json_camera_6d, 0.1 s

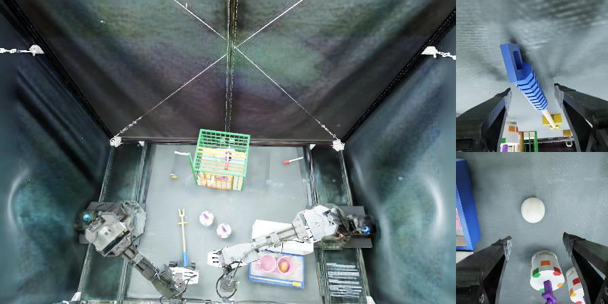R -2 439 1067, -2 43 90, -100 -3 0, 58. L -183 476 1113, 3 2 100, -100 -8 3, 50. Camera 1234, 2 -44 -90
{"right": {"position": [-0.002, 0.439, 1.067], "rotation": [-0.021, 0.902, -0.431, -1.000, -0.025, -0.005], "gripper": 0.058}, "left": {"position": [-0.183, 0.476, 1.113], "rotation": [-0.080, 0.997, -0.014, -0.996, -0.080, 0.030], "gripper": 0.050}}

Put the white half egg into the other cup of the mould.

{"right": {"position": [0.000, 0.440, 1.072], "rotation": [-0.020, 0.903, -0.429, -1.000, -0.024, -0.004], "gripper": 0.058}, "left": {"position": [-0.183, 0.476, 1.113], "rotation": [-0.081, 0.997, -0.013, -0.996, -0.080, 0.029], "gripper": 0.050}}
